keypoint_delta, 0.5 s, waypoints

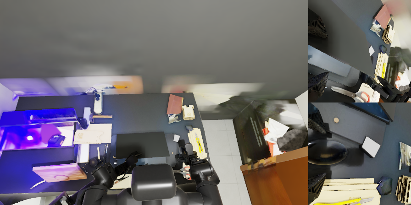R 226 1435 259, -12 88 46, 97 0 25, 86. L -68 1326 204, 62 67 42, 55 2 -84, 75. Camera 1467, 0 90 43, 100 0 0

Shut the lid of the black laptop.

R500520500496500499504500501 L501586468496502500500506492
